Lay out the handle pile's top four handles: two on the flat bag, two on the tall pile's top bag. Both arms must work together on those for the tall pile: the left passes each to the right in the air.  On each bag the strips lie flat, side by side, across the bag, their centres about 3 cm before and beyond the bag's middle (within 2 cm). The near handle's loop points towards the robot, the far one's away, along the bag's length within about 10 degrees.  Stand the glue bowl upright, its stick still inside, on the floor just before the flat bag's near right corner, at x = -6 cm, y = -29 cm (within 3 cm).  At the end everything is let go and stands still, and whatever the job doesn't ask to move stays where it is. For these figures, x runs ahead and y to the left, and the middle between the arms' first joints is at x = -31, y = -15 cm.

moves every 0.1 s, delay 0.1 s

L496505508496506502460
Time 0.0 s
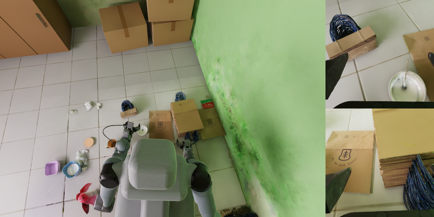C567 R554836326495559580600497509102e574756183 L446834362512559580599502484102e418780215

L492510516492513503460
L486508523492515505467
L485510523492514505486
L487511522491514505495e452489553
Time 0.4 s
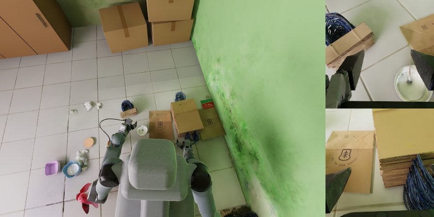C567 R554836326495559580600497509102e574756183 L443838369524569568593503464060e404779229

L488512521491515506500e453483556
L487512522492515508500
L488514521492515507500
L488513521493515508500
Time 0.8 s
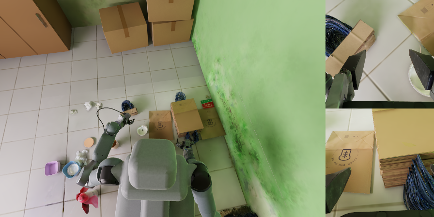C567 R554836326495559580600497509102e574756183 L439842377532579552582504443059e388773251

L486513522493514509500
L489512522493514508500e486478554
L487512522494514509500e491478552
L485513522495515510500
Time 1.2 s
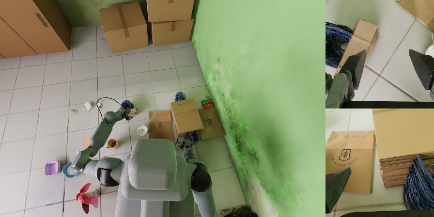C567 R554836326495559580600497509102e574756183 L434847385531587537567507426059e382766271

L487514521495515509500
L491508514497508506500
L492507512497506505500
L494509510497509506500
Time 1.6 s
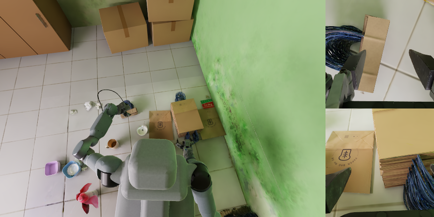C567 R554836326495559580600497509102e574756183 L430851390528592527554508416059e383761286

L493507514498508506500
L495504508498504504500
L496504506499504503500
L496505506499505503500
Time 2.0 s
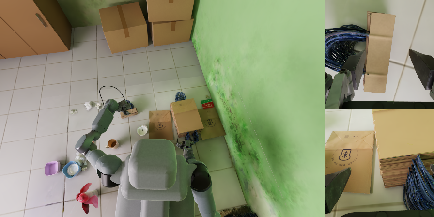C567 R554836326495559580600497509102e574756183 L428853394524594523545510411059e386759293

L496505506499505503500
L496504506499504503500
L496504505499504503500
L497503505499504503500
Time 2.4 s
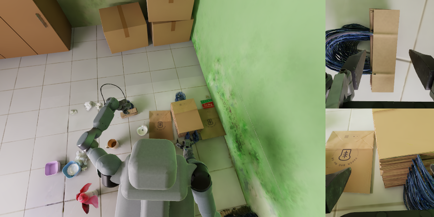C567 R554836326495559580600497509102e574756183 L426855397522596520539510408059e388759298

L497503504499503503500
L499502502
hold
hold
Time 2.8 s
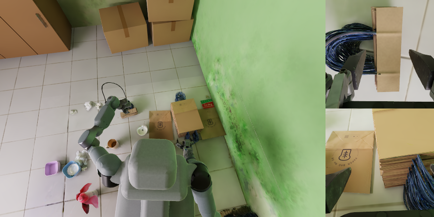C567 R554836326495559580600497509102e574756183 L426855398520596519536511407059e390758300

hold
L497510499
L495517498
L493519497
L494516497
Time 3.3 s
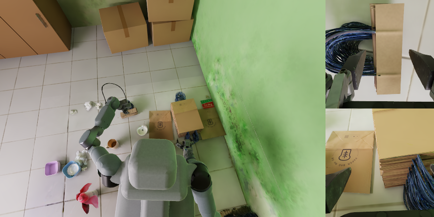C567 R554836326495559580600497509102e574756183 L424860398520596519536511407059e391759300

L497512498
L498511499
L498510499
L498509499
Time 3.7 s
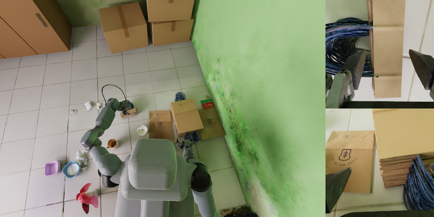C567 R554836326495559580600497509102e574756183 L424864397520596519536510407059e392760300

L498509499
L499509499
L498508498
L498504499
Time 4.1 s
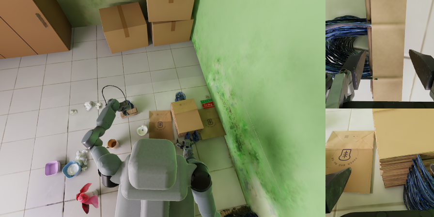C567 R554836326495559580600497509102e574756183 L423867397520596519536510407059e393761301

L499502499
hold
hold
L500501500500500500478
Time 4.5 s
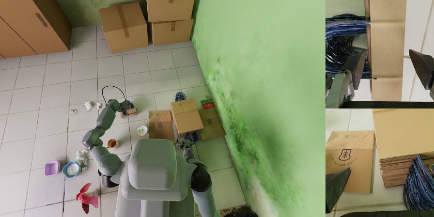C567 R554836326495559580600497509102e574756183 L423867397520596518536510407059e393761301

L500501500500500500478
L500501500500500500485
L500500500500500500494
L500500500500500500494
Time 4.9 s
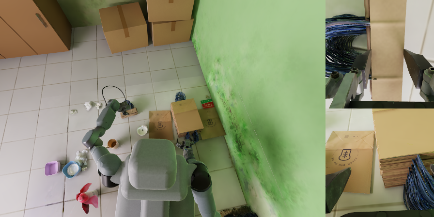C567 R554836326495559580600497509102e574756183 L423867397520596518536510407044e393761300

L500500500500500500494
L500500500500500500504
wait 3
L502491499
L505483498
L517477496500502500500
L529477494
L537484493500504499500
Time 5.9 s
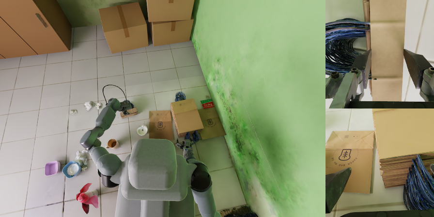C567 R554836326495559580600497509102e574756183 L428860396519596518535510407044e391760300

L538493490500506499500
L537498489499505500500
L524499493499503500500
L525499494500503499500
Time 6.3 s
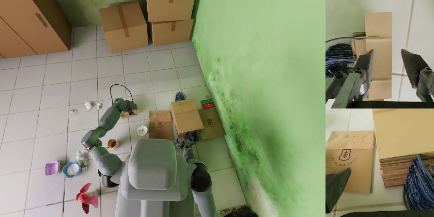C567 R554836326495559580600497509102e574756183 L443859392521596516529510405038e393761300

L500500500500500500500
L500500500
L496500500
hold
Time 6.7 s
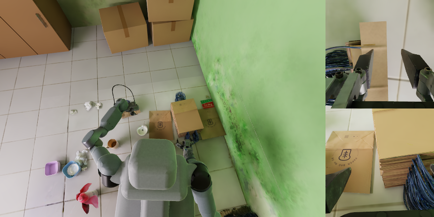C567 R554836326495559580600497509102e574756183 L443859392521596516529510405038e393762300

hold
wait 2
L493502502500500500520
L485505504500499500520
L480509505500498500514
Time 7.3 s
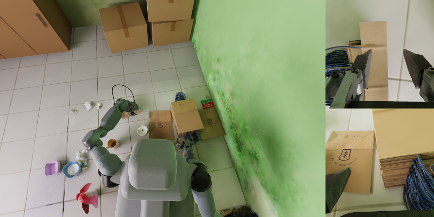C567 R554836326495559580600497509102e574756183 L441860392521596516529509405054e393762300

L479509506
L482508505501498500500
L487506504
L493507502
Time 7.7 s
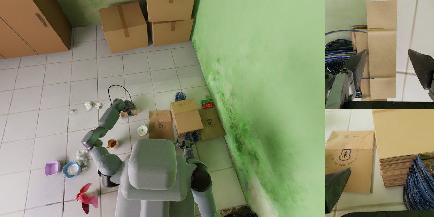C567 R554836326495559580600497509102e574756183 L434863394520596517531511405057e393762300

L497508502
L498508502
L498508502
L497508502
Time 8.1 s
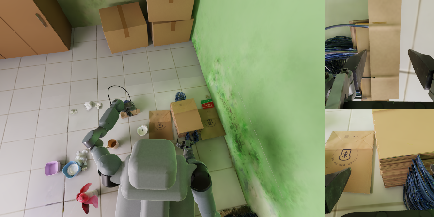C567 R554836326495559580600497509102e574756183 L434866395521596517531510405057e394762300

L498507502
L498506502
L499503502
hold
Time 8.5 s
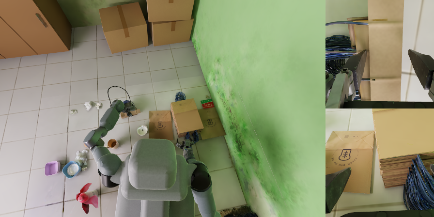C567 R554836326495559580600497509102e574756183 L433868395521596517531510406057e395763301

hold
hold
hold
hold
L500500500500499500480
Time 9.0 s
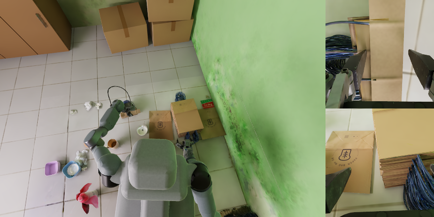C567 R554836326495559580600497509102e574756183 L433868395521596517531510406057e395763301

L500500500500499500480
L500500500500500500486
L500500499500500500494
L500500499500500500494
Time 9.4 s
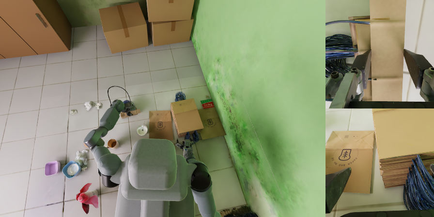C567 R554836326495559580600497509102e574756183 L433868396520596518531511406044e395763301

L500500500500500500494
L500500500500499500504
hold
hold
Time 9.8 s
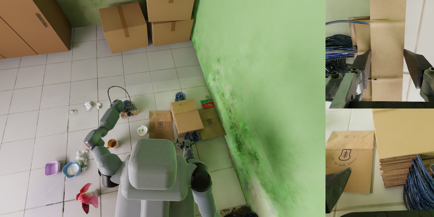C567 R554836326495559580600497509102e574756183 L433868395520596518532511406044e395763301

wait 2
L502491499
L504482499
L517478496500502499500
L529478494500504499500
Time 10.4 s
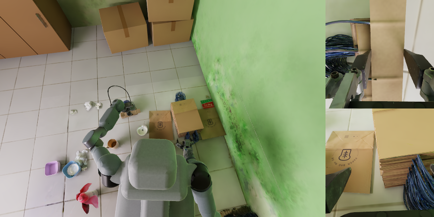C567 R554836326495559580600497509102e574756183 L435863394520596517532510406044e394762300

L537486492500505499500
L537495491500505500500
L537501489499505500500
L524501492499503500500
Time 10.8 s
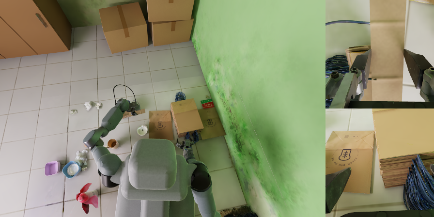C567 R554836326495559580600497509102e574756183 L450860392522596516526510404044e395763301

L523502493500503500500
L527504492500504500500
L538505489499505500500
L524504492499503500500
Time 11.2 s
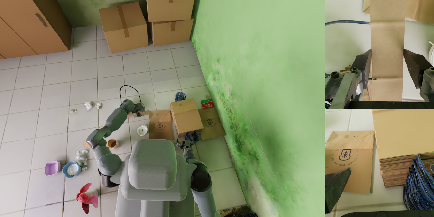C567 R554836326495559580600497509102e574756183 L461861389523596514522509403044e400765302

L523503493500504500500e512509500
L527504493500504500500e516511500
L539505488499504499500
L523503492
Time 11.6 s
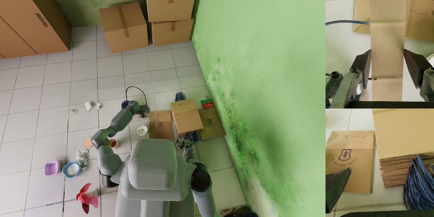C567 R554836326495559580600497509102e574756183 L474862386524596513516509402044e406769304

L521504493500503500500
L527506492500504500500
L537507489499505500500
L522505493499503500500
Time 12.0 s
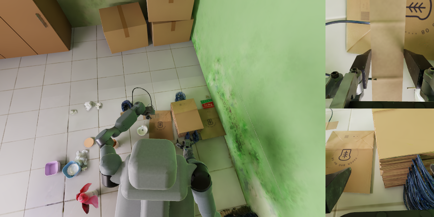C567 R554836326495559580600497509102e574756183 L485864383525596511512508401044e411771305

L518510495500502500500
L522516495500502501500e522511498
L532519490499504500500e529512499
L520513491
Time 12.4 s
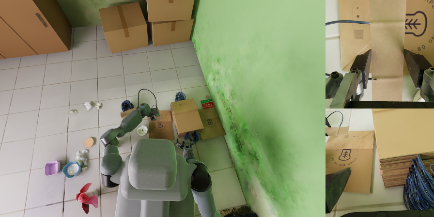C567 R554836326495559580600497509102e574756183 L496869380526596510507508401044e419774306

L509519497
L510525497
L514525493499501501500
L509521495
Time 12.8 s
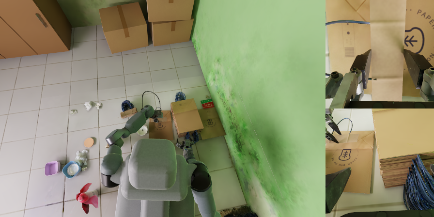C567 R554836326495559580600497509102e574756183 L501876379526596509507508401044e426776306

L503513498
L501511498
L502512499
L502512497
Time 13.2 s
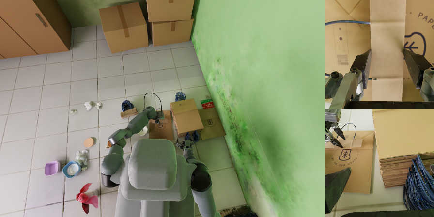C567 R554836326495559580600497509102e574756183 L502881379526596509507508401044e430777306

L501510498
L501509498
L502509498
L502509498
